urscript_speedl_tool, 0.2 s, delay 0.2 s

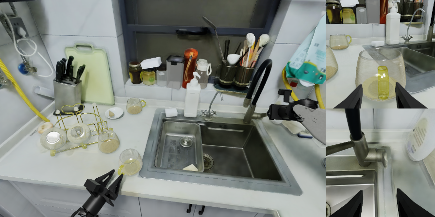R 539 475 620, 14 65 75, 99 -3 -16, 43. L -178 581 359, 47 -12 87, 88 1 -48, 42. Base. Camera 637, 0 59 81, 100 -1 0

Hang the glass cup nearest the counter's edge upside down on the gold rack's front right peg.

speedl(in_tool([0.000, 0.000, 0.000, 0.00, 0.00, 0.00]), a=5) # right
rq_move(131) # right
speedl(in_tool([-0.046, 0.004, 0.004, 0.06, -0.02, -0.01]), a=5) # left
rq_move(138) # left
set_base([0.000, 0.000, 0.00])
